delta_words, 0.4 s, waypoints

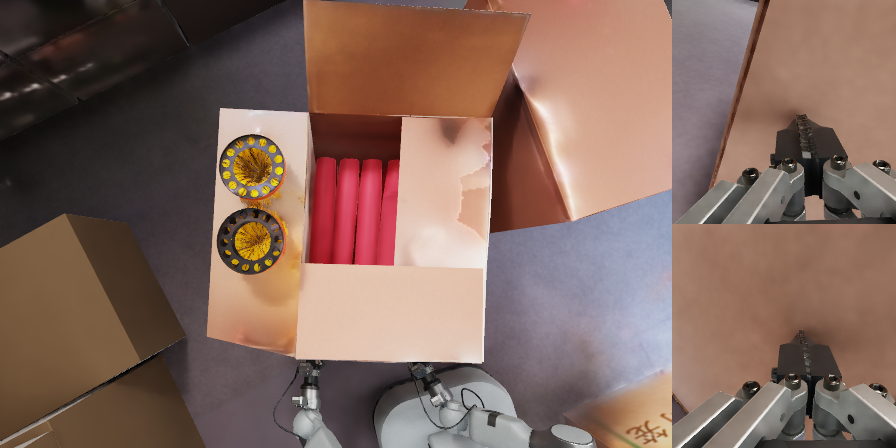R 254 1400 -309, -45 38 81, 76 -31 57, 0. L -76 1402 -298, 7 37 92, 91 -40 9, 0. Camera 1794, 0 100 8, 100 0 0

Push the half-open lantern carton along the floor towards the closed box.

R right 5 down 1 near 1 tipaway 0 L right 1 up 2 tipaway 1
